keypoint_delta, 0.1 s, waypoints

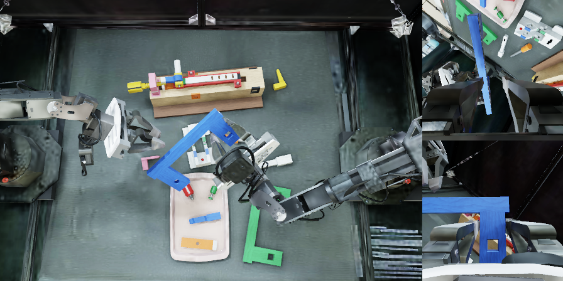R 30 755 219, -54 20 82, 72 -40 57, 36. L -102 763 198, 78 60 -17, -24 54 81, 25. Camera 993, 1 97 25, 100 -1 0

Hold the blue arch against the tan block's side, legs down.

R504514506530469528481498485 L500506497497505500500499494
